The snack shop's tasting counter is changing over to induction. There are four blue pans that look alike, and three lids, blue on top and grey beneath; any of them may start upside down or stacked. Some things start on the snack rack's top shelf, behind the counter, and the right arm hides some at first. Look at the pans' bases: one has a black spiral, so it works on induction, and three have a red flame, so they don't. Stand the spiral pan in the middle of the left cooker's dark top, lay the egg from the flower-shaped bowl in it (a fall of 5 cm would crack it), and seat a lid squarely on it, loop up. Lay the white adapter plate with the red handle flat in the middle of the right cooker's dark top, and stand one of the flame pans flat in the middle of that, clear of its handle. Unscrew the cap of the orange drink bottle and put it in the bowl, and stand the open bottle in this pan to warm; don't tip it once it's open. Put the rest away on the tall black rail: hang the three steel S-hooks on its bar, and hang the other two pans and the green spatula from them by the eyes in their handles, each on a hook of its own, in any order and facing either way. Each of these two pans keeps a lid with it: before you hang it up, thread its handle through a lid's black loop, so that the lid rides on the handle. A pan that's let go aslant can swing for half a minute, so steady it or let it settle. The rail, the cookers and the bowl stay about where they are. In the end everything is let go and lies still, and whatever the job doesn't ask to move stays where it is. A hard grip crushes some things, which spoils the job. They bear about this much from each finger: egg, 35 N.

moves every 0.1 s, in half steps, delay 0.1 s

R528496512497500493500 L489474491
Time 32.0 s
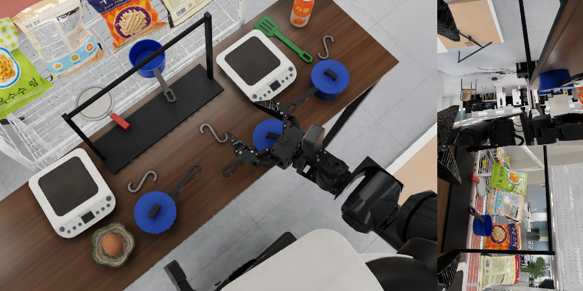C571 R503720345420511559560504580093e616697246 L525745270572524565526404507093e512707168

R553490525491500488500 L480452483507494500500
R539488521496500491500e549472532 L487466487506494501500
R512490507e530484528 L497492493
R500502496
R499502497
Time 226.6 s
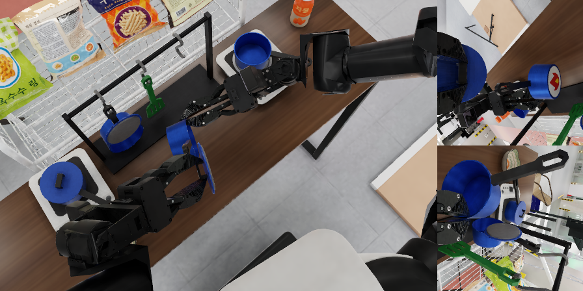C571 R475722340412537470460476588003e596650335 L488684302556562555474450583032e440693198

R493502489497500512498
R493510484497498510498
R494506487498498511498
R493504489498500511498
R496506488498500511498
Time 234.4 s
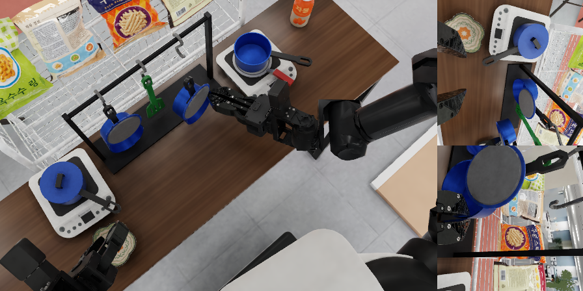C571 R490733364418526551556514582003e603661329 L442707277500576565574456551050e428654152

R511502528485532502498 L468504453507514535500
R504498516492518502498 L473508448504516535500
R495494501 L474510447505516534500e530370497
R497496501 L486506466503510518500e520434498
R497496501 L487506471502508515500
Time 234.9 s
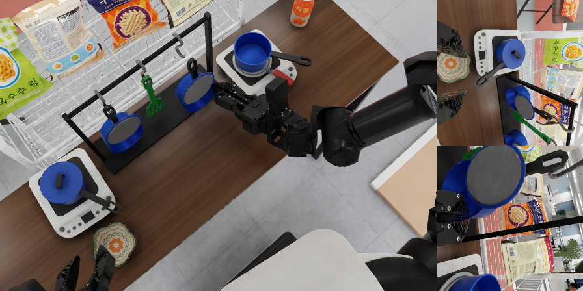C571 R492734368428530563569521569003e602662329 L434707267487567573590477537050e432618145

R497496501 L482498475506510520500
R497496501 L483502471505508519500
R497496501 L491502483503504511500
L495502485502504508500
L492498486504504509500
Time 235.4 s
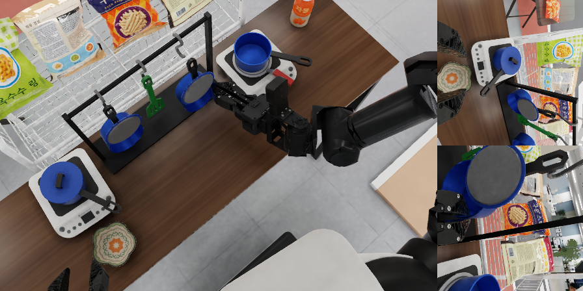C571 R492733368428530563569521569003e602662329 L430707262482562576595489531050e435611144

L490500485502504508500
L491500488502504508500
L489500487504504509500
L489500487504504509500
L489500487502502508500
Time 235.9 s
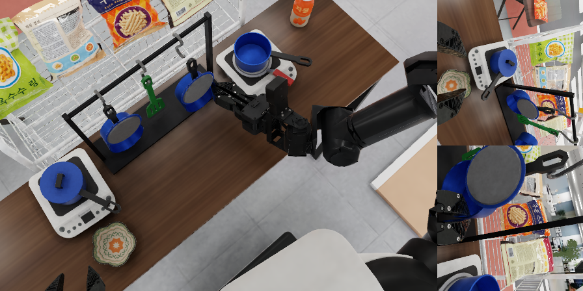C571 R492733368428530562569521570003e602662329 L428706258481558579596497526050e437609144

L495500492
L497500498
hold
hold
R494500506
R486502512
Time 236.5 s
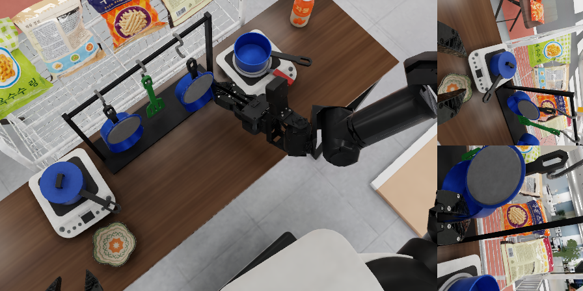C571 R491733368428530562569521570003e602663329 L427707257480557580597499525050e437609143

R482502517499502502498
R485502517
R494502510
R496502511
R493502512
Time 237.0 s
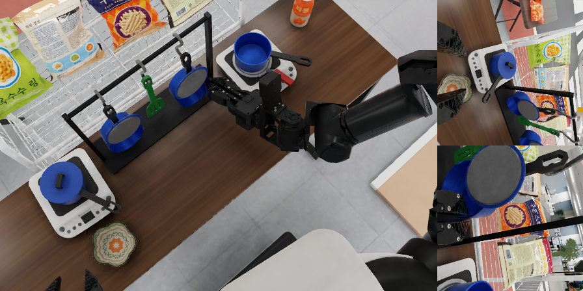C571 R488733371428529563569522569003e599664330 L427706257479557580597499526050e437609143

R490500513
R491504511
R493506512
R493506512
R497504510
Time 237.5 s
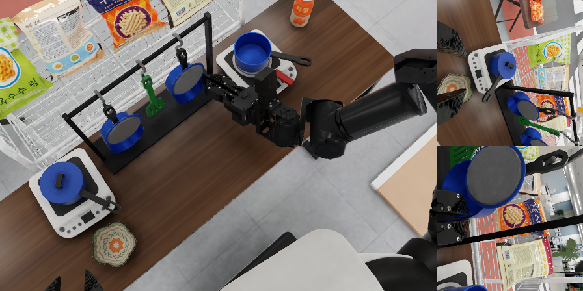C571 R486734374428529563569522569003e597664330 L427706257479557580597499526050e437609143

R500502504
hold
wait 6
R500508500
R500514500
R499512497
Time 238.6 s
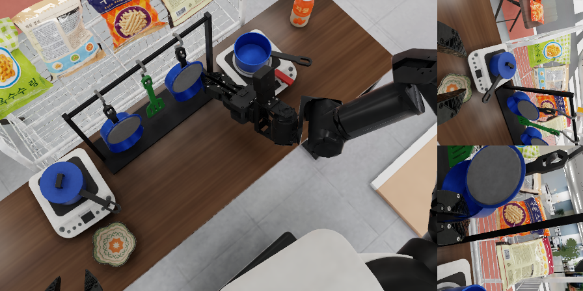C571 R485735375428529563569522569003e596664330 L427706257479557580597499526050e437609143

R501512498
R500514500
R499514497
R499506497
hold
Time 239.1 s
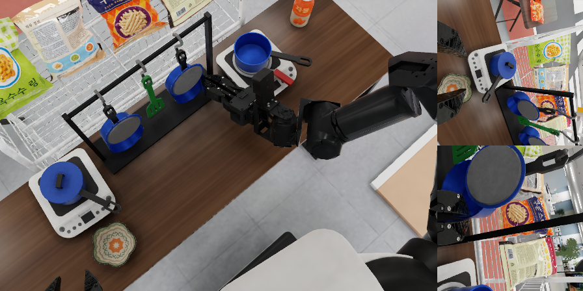C571 R485737375428529563569522569003e595666330 L427706257479557580597499526050e437609143

R499502497500498500514
R500502500500498500511
R502502501500500500508
hold
R503504499
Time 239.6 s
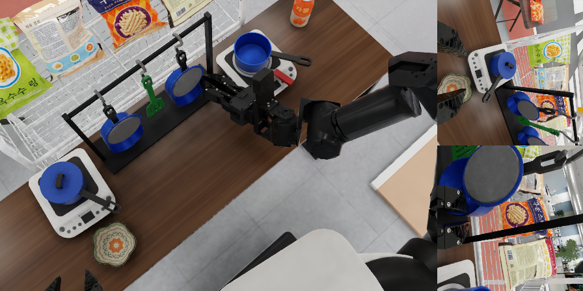C571 R485737375427529562569522569012e595666330 L427706257479557580597499526050e437609143

R501504498
hold
hold
hold
hold
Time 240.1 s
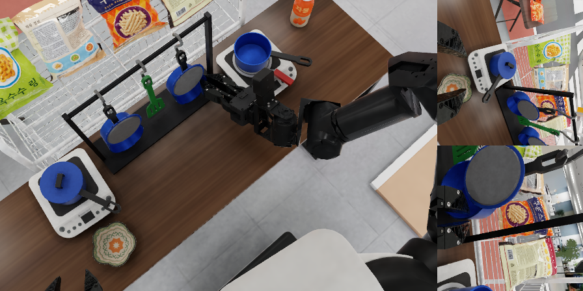C571 R485737375428529563569522569012e596666330 L427706257479557580597499526050e437609143

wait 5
R523490481
R545482464
R550484464
R551480474499502497520
R559472487499502497520
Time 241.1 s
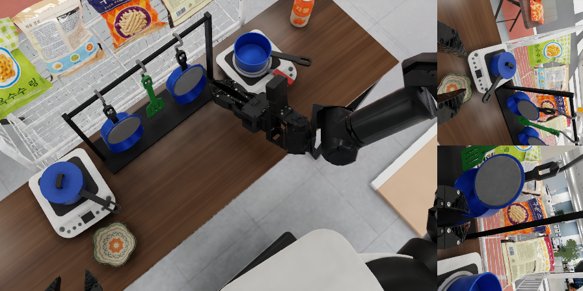C571 R493734370428529563569521569014e602663328 L427706257479557580597499526050e437609143

R565470493499502497515
R564470499502502497533
R562470505502504497529
R564468510500504496521
R541478506500502496509
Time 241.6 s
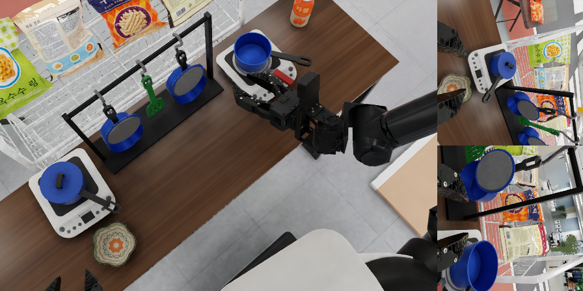C571 R510727369431531565571519567052e616654325 L427706257479557580597499526050e437609143

R543482514502504497516
R553480520502504497515
R569478530503504495511
R542484516502502497505
R542490523500504496500
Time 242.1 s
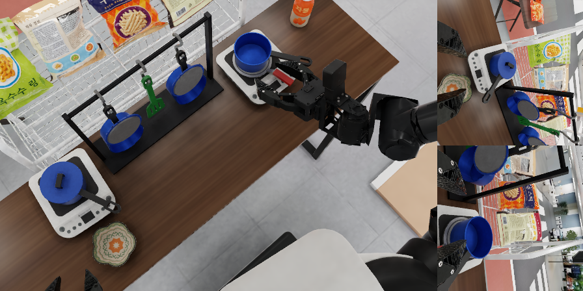C571 R523722374433532567574515566070e626646319 L427706257479557580597499526050e437609143

R549492532500504496500
R564488545503506495500
R541492529502504497500
R541496536503504495500
R544498543503504495500
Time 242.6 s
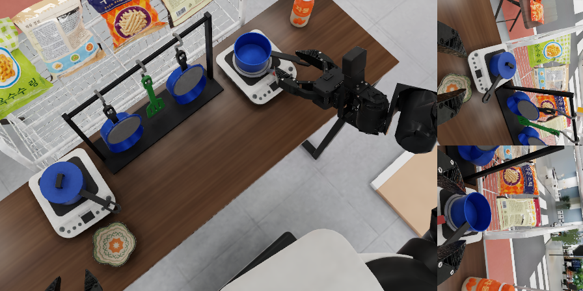C571 R534721381437535569576512564070e631641314 L427706257479557580597499526050e437609143

R559498557504508493500
R537498536502504497500
R533502541502504497500
R538508553503504495500
R545510565504506493500
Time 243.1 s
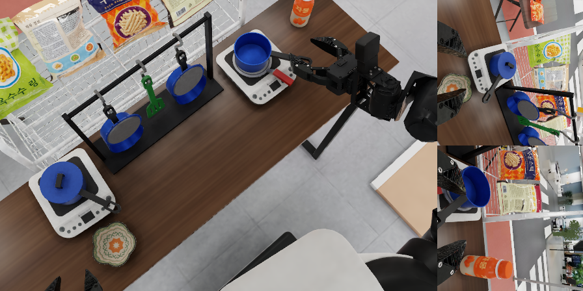C571 R545723392441536572579508561070e632640313 L427706257479557580597499526050e437609143

R528504543
R521508543502502497500
R522518556502504497500
R527520563503504495500
R520512545
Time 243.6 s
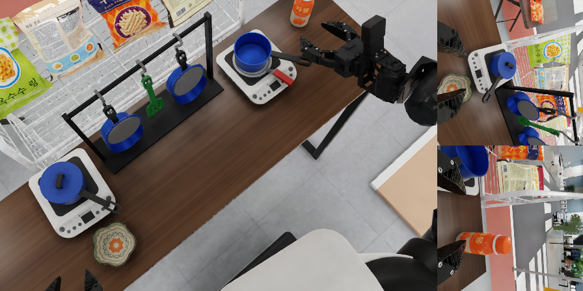C571 R552726405444537574581504558070e630642316 L427706257479557580597499526050e437609143

R517510538502504497500
R514514534
R509512531
R511508528501502498500
R508506521
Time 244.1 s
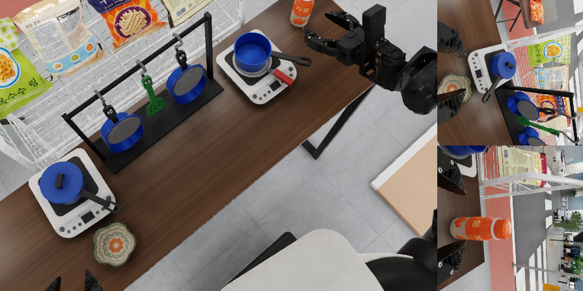C571 R556729414446537576582502557070e626644319 L427706257479557580597499526050e437609143

R507506516499502497500
R508506514
R505504515
R502502515
R503504514501500498500
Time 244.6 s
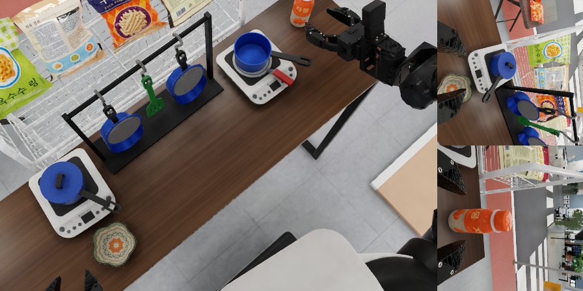C571 R558731418448538576583501556070e624646320 L427706257479557580597499526050e437609143

R504502509
R502502504
hold
hold
hold
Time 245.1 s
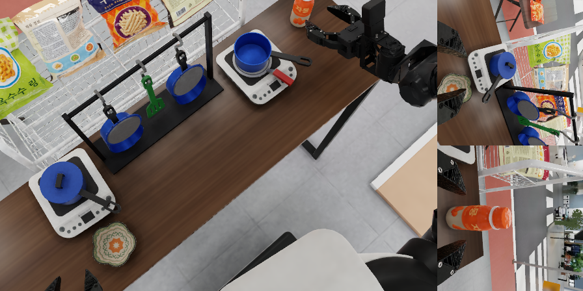C571 R558731420448538576583501556070e623647321 L427706257479557580597499526050e437609143

R490510517
R477518535
R472518539503498499500
R479514534
R487510529501498498500
R492502516
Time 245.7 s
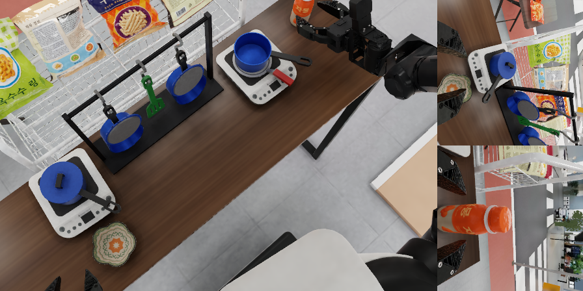C571 R553736427447538576582500557070e616651325 L427706257479557580597499526050e437609143

R495500516
R492504516
R489504514
R493504512
R492504514
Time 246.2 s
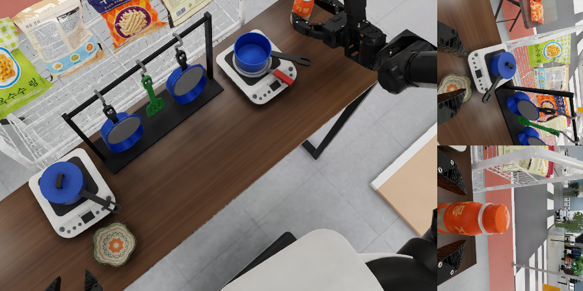C571 R551737430447538576582500558070e612654327 L427706257479557580597499526050e437609143

R492504514
R493504512502498501500
R498500508502498501460
R502498504500500500460
R501496503500502500460
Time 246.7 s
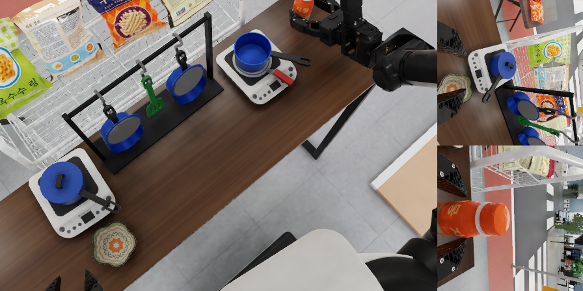C571 R549739433446538575581500559057e609656328 L427706257479557580597499526050e437609143

R501496503500500500460
R501496503500500500460
R501496503502500501460
R502496501
R501496503
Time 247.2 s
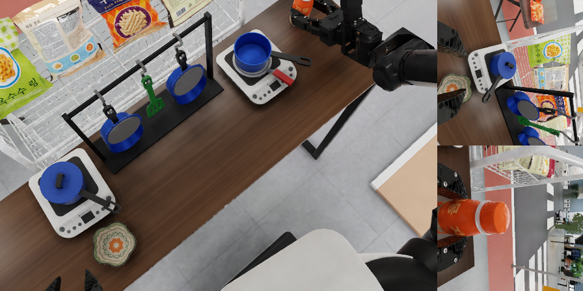C571 R549739433446538575581500558049e610655328 L427706257479557580597499526050e437609144

hold
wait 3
R498470496 L515502514496510502500
R495440492 L530502528493520503500
R497424493 L535500535495524504500
R482436475499496502490 L531500533495524504500
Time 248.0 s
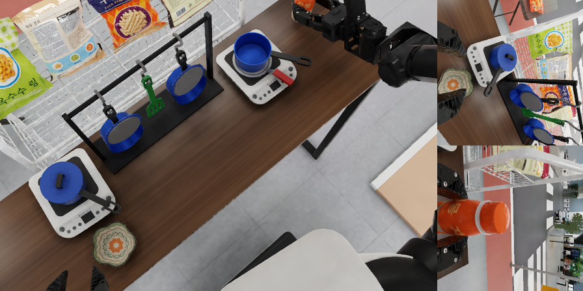C571 R549731432446538575581499558049e614651327 L431707261486559579599502516050e436610144

R470448454499492502490 L531502533495522504500
R468454445499492502490 L530500535495522504500
R478470463 L523500523499516502500
R476470462499496502490 L521498524499514502505
R473466451500494500490 L528504527495520504505
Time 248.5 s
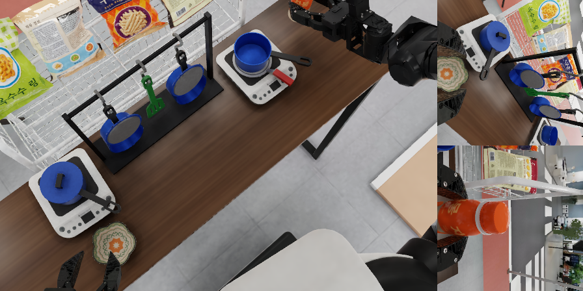C571 R544720423443538573579500562049e623643321 L438708268498563578600505498050e432617146

R468456445502492501490 L531498533495522504500
R475470459500494500490 L521498524499514502500
R476474458499494502490 L521496527499514502500
R474470447500494500490 L528504527495520504500
R467468438500492500490 L531494537498522503500e472486551
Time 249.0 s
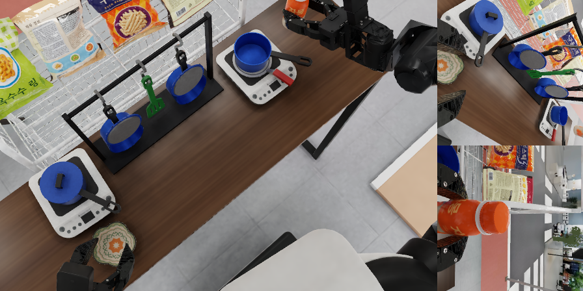C571 R538712411439538570575500566049e629640316 L445709273510567574598508480054e428630148

R473474456499492502490 L520494529500512500500e471402564
R475480457500494500490 L529494536497520505500e458328601
R472480446500494500490 L536498541494526506500e452296625
R461478432499490502490 L543498545493532508500e453272647
R474484454502494501490 L536500538492528509500e460262639
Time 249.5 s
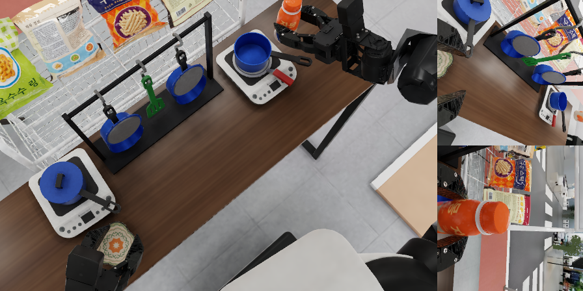C571 R531706398435538566571500570049e634638312 L450709279517567572595507470054e426645152

R477490453502494501490 L534502537491530511500e467246651
R472492441500492500490 L533502539490532513500e477240659
R465494430498490499490 L529506536489534514500e488242663
R474496449498494499490 L512508523489526514500e500258643
R476498451500494500490 L494514517487524518500e514280635
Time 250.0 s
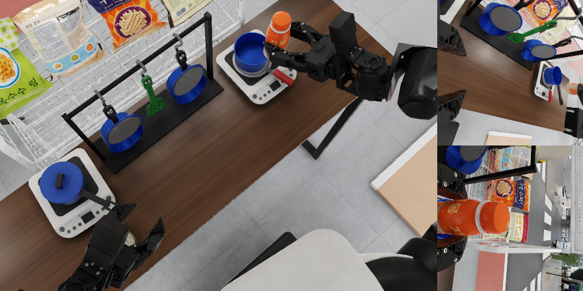C571 R524704384431538562567500575049e636637309 L463708288532568567587507451054e419635168

R472502441500492500490 L471518513485522521500e525316620
R466506428499490502490 L464514518487520522500e529372599
R476504451500494500490 L481506516494512513500
R474508449498494499490 L520506517495514504500
R469512439498492499490 L529506525493520503500
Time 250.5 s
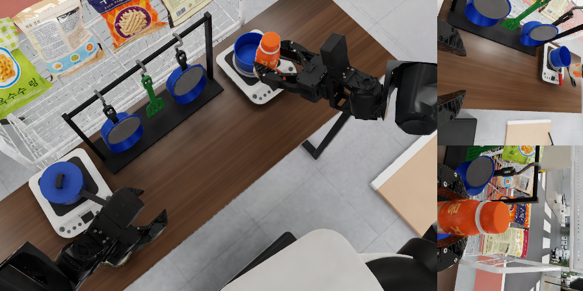C571 R518704372428537558563499578049e636637309 L464710293535576555576511436054e421608191

R463516426497488501490 L535502531493524503500
R475512448499492502490 L520504521496514502500
R476518451500494500490 L523504521498514503500
R472524441500494500490 L529506525495520504500
R465528427497490501490 L535502531495524504500
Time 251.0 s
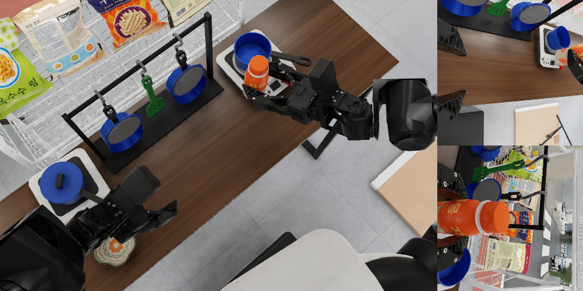C571 R511707359424537554558499582049e633639312 L471711299541579545564510424054e424606204

R478520452498492499490 L522502522496516502500
R479526454498494499490 L523504521496516502500
R475536448500494500490 L528506527495520504500
R471544436498490499490 L535504531495522504500
R484532457 L524502522496516502500
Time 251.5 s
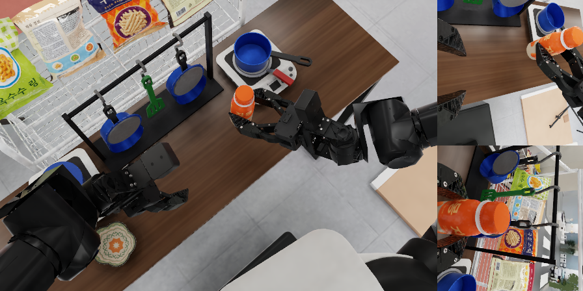C571 R504714345421537549552500585049e627643318 L478711305546582533549508413054e429605217

R484532460498496499490 L523504521498516503500
R479542454500494500490 L527504525495520504500
R476552443498492499490 L535504531495522504500
R486538461 L523504523498514503500e511522532
R486536461498496499490e456520522 L525504520496516502500e509528531
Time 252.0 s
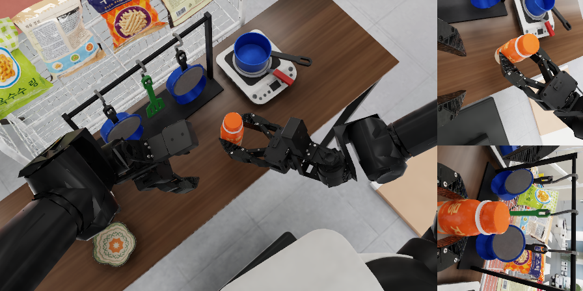C571 R498723335419538545548500588049e617650325 L484712311547585523534506406054e434607228

R481538458500494500490e448526525 L528504524495520501500
R480540455500492500490 L530504528496518502500
R486532468 L523504521496514502500
R495522478 L516502512499508502500e502524515
R498518487500498500490 L515504514499510502500e501530514
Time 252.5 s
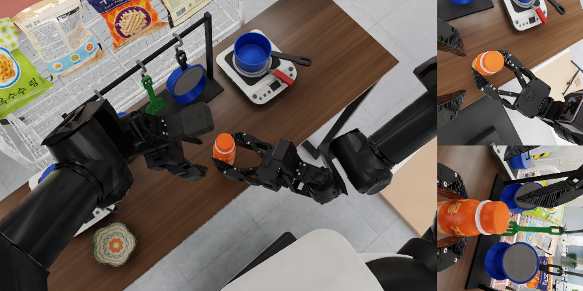C571 R494731326417537542545500589049e607656329 L489712317548587513521503402054e439612237

R499520495 L521502512497512501500
R499520495 L521502515497512501500
R499514495 L516502512497510501500
R500512496 L513504513499508502500e503528514
R499510495 L514504511499508502500e500532512
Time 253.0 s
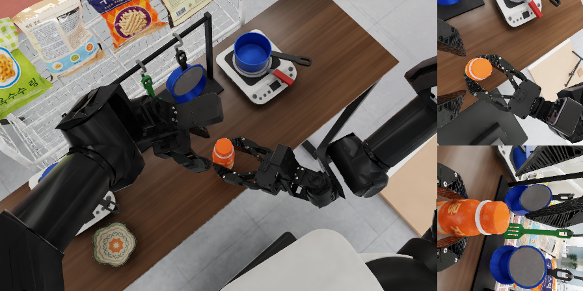C571 R494736325417537542545500589049e604659329 L492712320547588507512501401054e441616241

R499510495 L517502510498506499500
R498510496 L513502510497506501500
R499506497 L511502504
L506502501e497514501
R498498496 Le494512499
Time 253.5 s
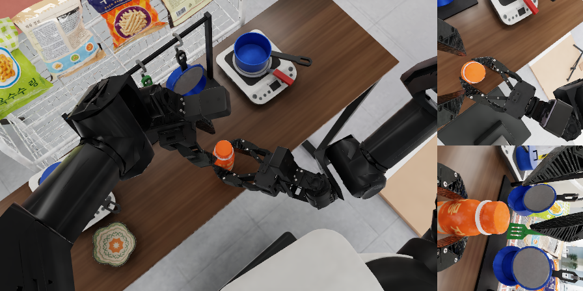C571 R494738325417538542545500589049e603660329 L495713322546589503507500400054e442620244

R498498496 L504502498
R498500496 L504502498
R499500497 L504502498
hold
hold
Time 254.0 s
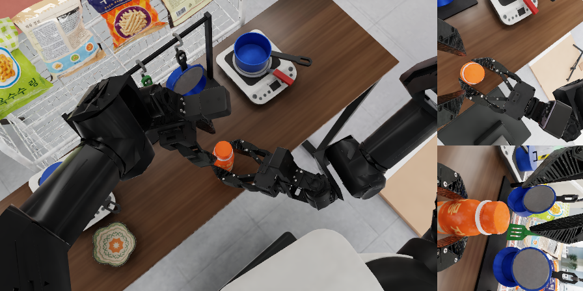C571 R494738325417537541545500590049e603660329 L495713322547588503507500400054e442622244

hold
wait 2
L508512502
L513522501
L514524499500502500500
L504514500e493530500
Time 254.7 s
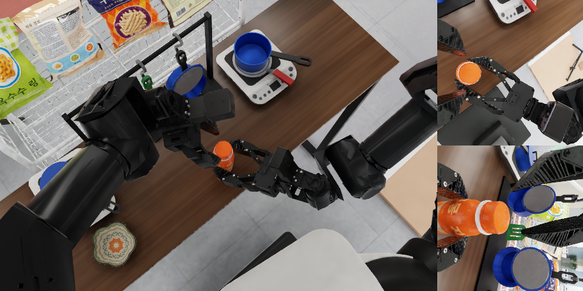C571 R494738325417537541545500590049e603660329 L497715322547588503507500400054e442623245

L504512500e491534499
L511510502
L512512500
L508512502
L505512503
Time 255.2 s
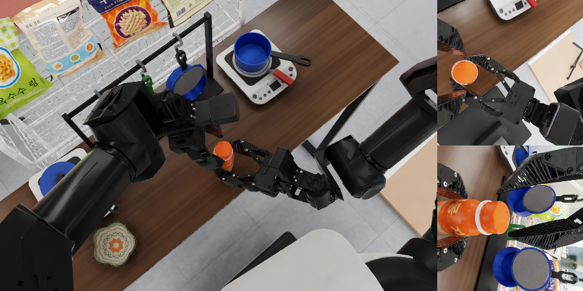C571 R494738325417537541545500590049e603660329 L499719322547588503506500400054e442629245

L503514502e496530500
L502510501500500500494e494526499
L505502499499500497494
L500498500498500499487
L500498500498500499487
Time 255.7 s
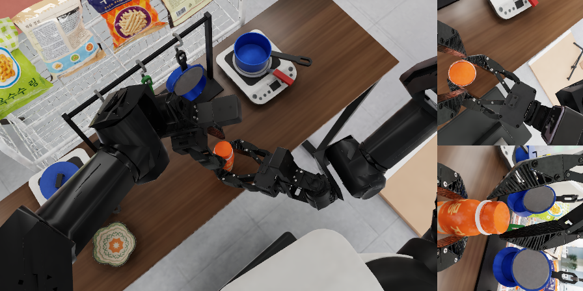C571 R494738325417537541545500590049e603660329 L500721322547588502506500400049e441632245

L500498500500500500487
L500498500500500500487
L500498500500500500487
L500498500500500500487
L500498500500500500494
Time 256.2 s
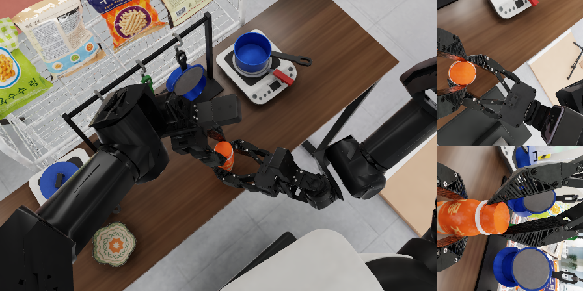C571 R494738324417537541545500590049e603660329 L500721322547588502506499400038e441632245

L500500500500500500494
L500500500500500500494
L500500500500500500504
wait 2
L500500500500484500500
L499500502500468500500
L500498500500464500500
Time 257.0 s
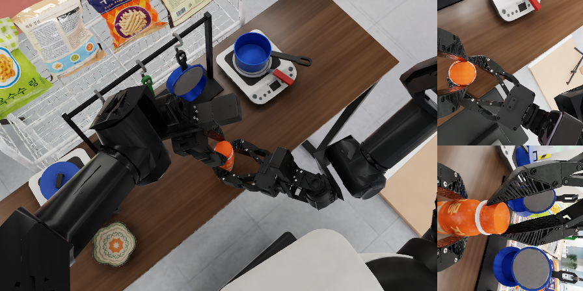C571 R494738325417537541545500589049e603660329 L500721322547588506514499401038e440632245

L500498500500464500500e480514483
L500498500500464500500e482524484
L502500501501464498500
L500500500500464500500
L500500500500464500500
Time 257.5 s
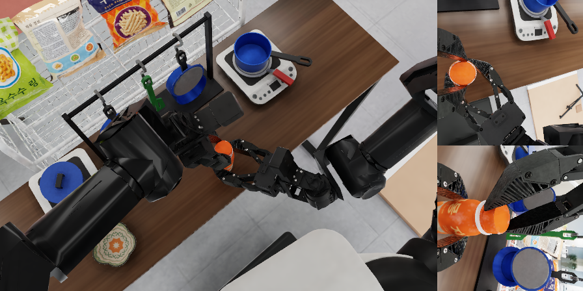C571 R494738325417537541545500589049e603660329 L500721323541588522547500412038e436635241

L500498500500464500500
L500500500500464500500
L502500501501464498500e499552497
L501500503501464498500e502558497
L501500503499462497500
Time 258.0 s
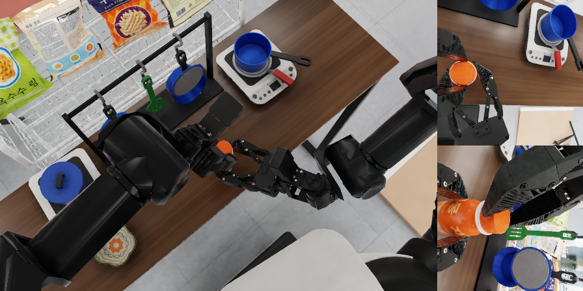C571 R494738325417537541545500589049e603660329 L499720323531589535574501433038e436642240

L499500502498462499500
L499500502500464500500
L499500502501464498500
L499500502501462498500
L499500502500462500500
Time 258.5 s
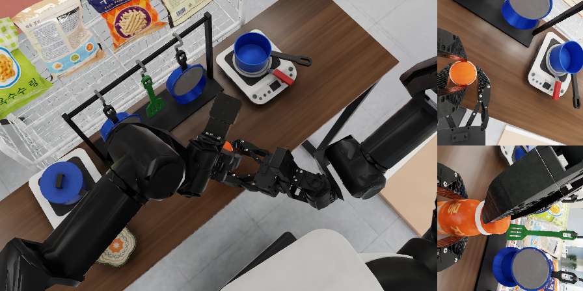C571 R494738325417537541545500589049e603660329 L499720323518589543592500462038e437652239

L499500502500462500500
L498502499500464500500
L498502499500464500500
L498502499500464500500
L498496499499478502500
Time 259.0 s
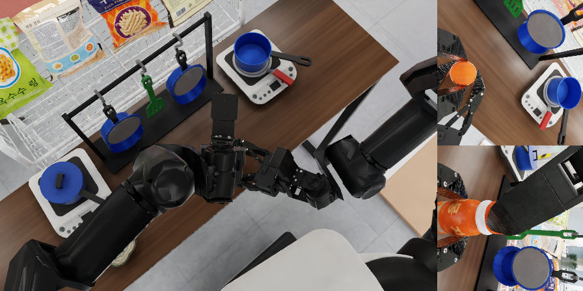C571 R494738325417537542545500589049e603660329 L499719324502588547600500496038e438657239

L498490499499494502500
L499472502e492464505
L498458503e489452507
L496472502
L496494500
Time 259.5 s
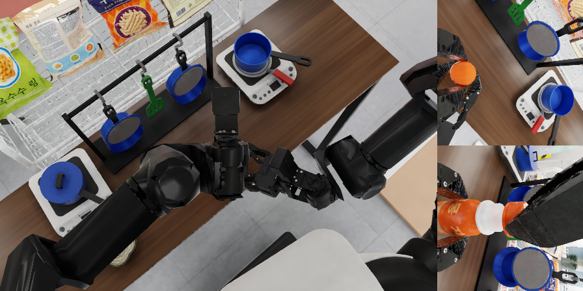C571 R494738324417537541545500590049e603660329 L499713324499589547600500502038e437653239

L497504498
L497502498
L497502498
L497502501
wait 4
R502474508500498500490 L478490482500496500500
R504448516500496500490 L455478466500492500500
R507436523500496500490 L445472460503492499500
R503454514 L465480472e467470466
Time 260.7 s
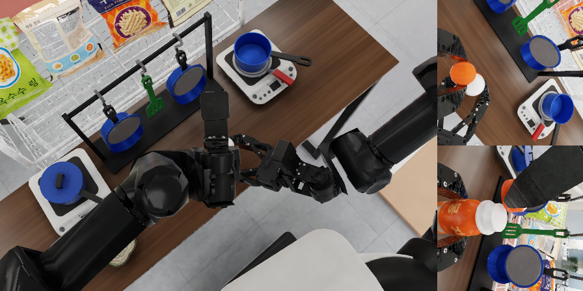C571 R495732327417538540543500590049e608655328 L493710319497588547600501506038e433652235

R501452522501496503490 L465486469498494499500e470466465
R507450530500494500490 L453478462500492500500
R511440544502496501490 L443478459502490501500
R504456528 L464484471500494500500
R506458532500498500490 L464486471501494498500e475472459
